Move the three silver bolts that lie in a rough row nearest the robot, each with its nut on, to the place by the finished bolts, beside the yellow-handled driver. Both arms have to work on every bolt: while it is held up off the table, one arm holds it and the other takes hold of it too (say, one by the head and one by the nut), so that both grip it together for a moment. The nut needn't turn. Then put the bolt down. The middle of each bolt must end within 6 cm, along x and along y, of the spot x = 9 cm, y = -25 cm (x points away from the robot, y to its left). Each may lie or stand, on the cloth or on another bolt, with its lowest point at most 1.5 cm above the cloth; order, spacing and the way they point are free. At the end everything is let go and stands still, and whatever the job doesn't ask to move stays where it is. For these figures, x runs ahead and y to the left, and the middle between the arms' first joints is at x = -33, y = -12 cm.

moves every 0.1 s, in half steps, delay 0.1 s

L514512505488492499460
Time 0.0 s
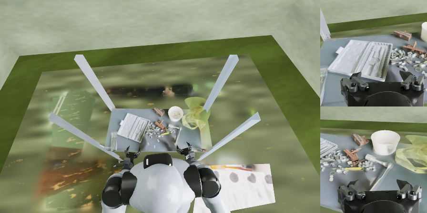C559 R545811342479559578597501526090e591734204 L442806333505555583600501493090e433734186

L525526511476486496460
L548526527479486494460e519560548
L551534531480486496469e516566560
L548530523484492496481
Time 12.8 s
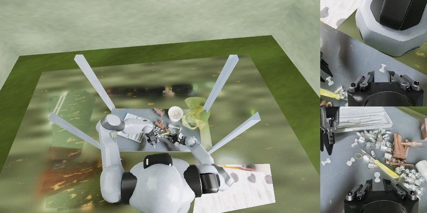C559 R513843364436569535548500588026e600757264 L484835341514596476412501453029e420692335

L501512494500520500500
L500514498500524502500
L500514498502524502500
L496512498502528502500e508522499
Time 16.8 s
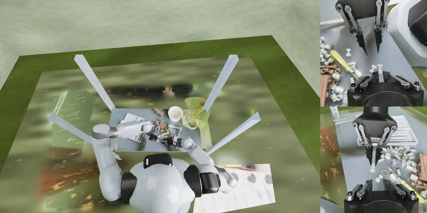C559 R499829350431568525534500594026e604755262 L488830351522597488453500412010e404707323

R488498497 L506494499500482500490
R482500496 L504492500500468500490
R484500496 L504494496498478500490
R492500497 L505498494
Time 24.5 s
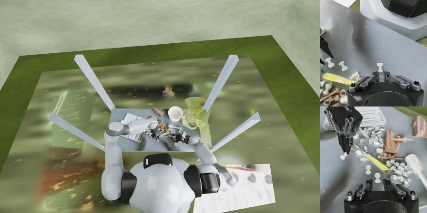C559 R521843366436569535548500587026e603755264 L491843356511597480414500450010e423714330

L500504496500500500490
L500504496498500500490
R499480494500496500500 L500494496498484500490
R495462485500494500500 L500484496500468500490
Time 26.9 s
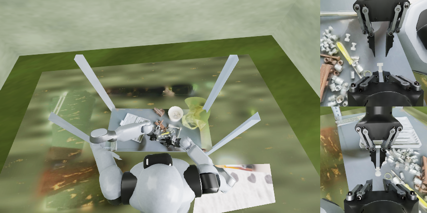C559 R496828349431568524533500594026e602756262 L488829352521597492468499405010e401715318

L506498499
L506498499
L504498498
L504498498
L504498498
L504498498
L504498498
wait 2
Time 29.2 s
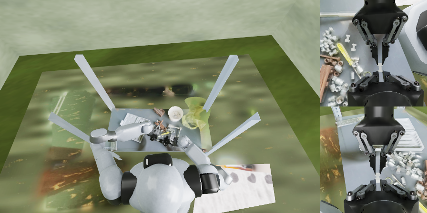C559 R492829351430568523532500595010e599758265 L489829352521597492468500405010e401715318

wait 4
L500500500500500498520
L500500502500500498520
L496500502500500500517
R504500500 L494500503500498500505
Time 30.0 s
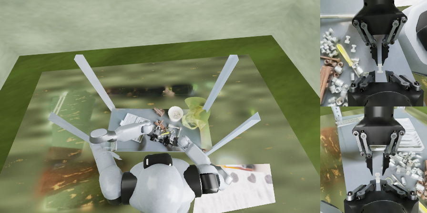C559 R492829351430568523532500595010e600757265 L489829351522597492467500405027e401715318

R526502499500504498490 L485500505
R546502499500506500490 L479500506
R562504506500508500490 L474498503
R569506515500510498490 L472494501
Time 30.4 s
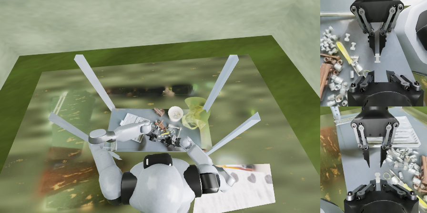C559 R498830350431568525534500594010e602756263 L487829352523597492468500405029e399714317

R561506516500510498490 L472494499
R560512518500510500490 L474494495
R566518523500510500490 L473494491
R564520521498510498490 L475496491
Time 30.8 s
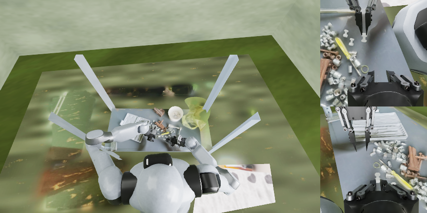C559 R510831354433568529540500592011e606753260 L483827351523597492468500405029e396712315

R551524517498508498490 L477496492
R541528514500508500490 L481494492e488484497
R537530514500506500490 L483494492e490484499
R531524511498506498490 L484496494
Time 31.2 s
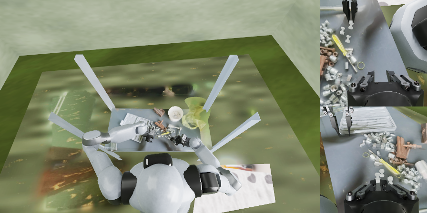C559 R520836357435569533545500590011e608751259 L479826349523597492468500405029e393710313

R523516510 L486498495
R513514509500504500490 L484496494
R507516507 L485496492
R504514504 L485496492
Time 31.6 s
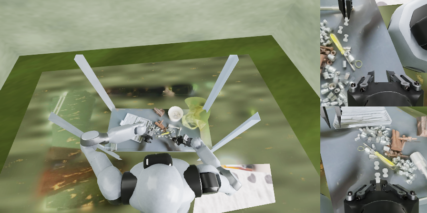C559 R524840358436569534547500588011e608751259 L477825347523597492468500405029e391709312

R502514504500504500490 L485496492
R500510502 L486496497
R498508500500502500517 L486498497
R500510500500500500517 L486498497
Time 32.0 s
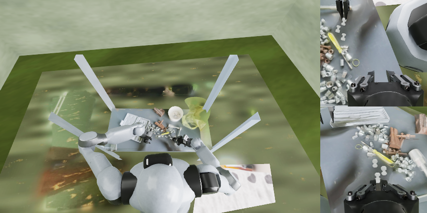C559 R524842359437569535548500588011e607752259 L475824346523597492468499405029e389708311

R498508500500500500514 L488498499
R498504498 L494500501
R496500500 L496500502
L494502501
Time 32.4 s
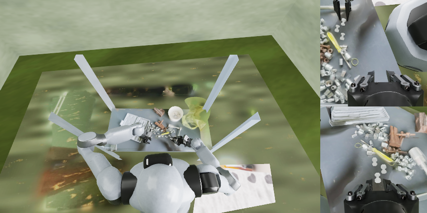C559 R525843359437569535549500587026e606752259 L475824345523597492468500405029e388707310

L494502503
L494502503
L494502503
L494502503
L494502503
L494502503
L496500502
hold
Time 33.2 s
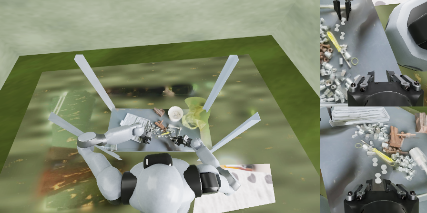C559 R524843359437569535548500587026e606753259 L474824345523597492468500405029e388707310

hold
R503486494
R507472491
R512454481
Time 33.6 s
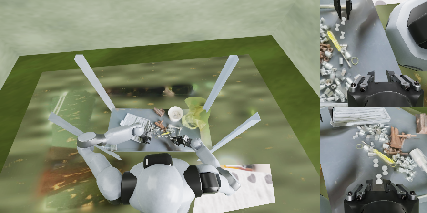C559 R524841358437569535548500588026e607752258 L474824345523597492468500405029e388707310

R511442473
R504438464
R500438462
R499454472
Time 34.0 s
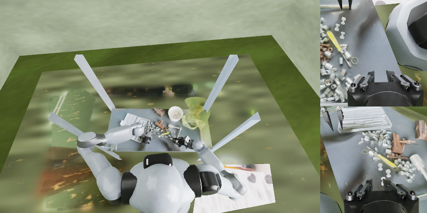C559 R525831352437569535549500587026e612747252 L474824345522597492468500405029e388707310

R500470482
R503486492
R504496498
R504500502
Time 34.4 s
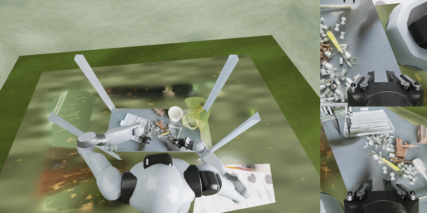C559 R525825349437569535548500588026e615743249 L474824345522597492468500405029e388707310

R504500500
R506500501
R506500501
R504500500
R504500500
R504500500
R504500500
R504500500
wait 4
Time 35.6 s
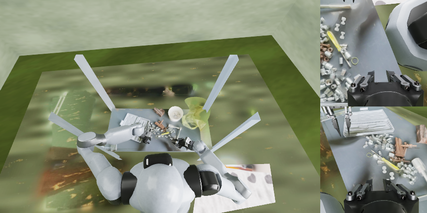C559 R525825349437569535548500587026e615743249 L474824345522597492468500405029e388707310

hold
hold
hold
hold
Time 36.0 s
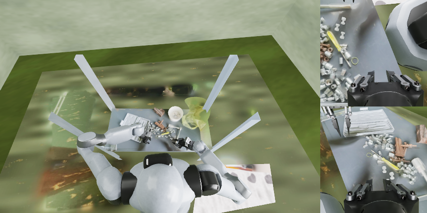C559 R525825349437569535548500587026e615743249 L474824345522597492468500405029e388707310

hold
hold
hold
hold
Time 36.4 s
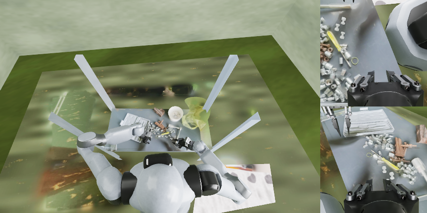C559 R525825349437569535548500587026e615743249 L474824345522597492468500405029e388707310

hold
hold
hold
hold
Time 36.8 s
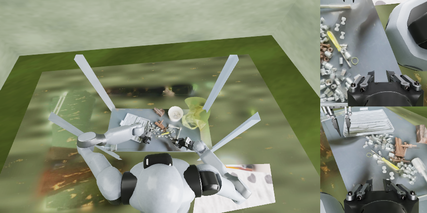C559 R525825349437569535548500587026e615743249 L474824345522597492468500405029e388707310

done
